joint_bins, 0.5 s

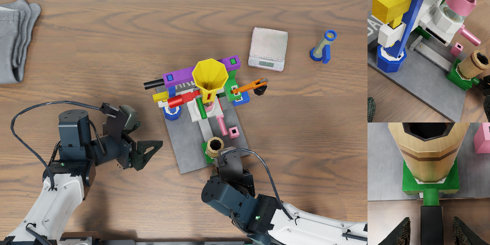R joints 62 77 20 -1 28 38, 194 -57 41, 64 19 -75, 27 -96 -2, 36. L joints 0 73 23 3 51 12, 270 124 119, 44 -77 -46, -66 -63 41, 90. Camera 22 38 925, 33 0 -95, 0 -100 0

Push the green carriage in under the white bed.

127 127 127 129 127 127 100 128 128 128 128 128 128 255
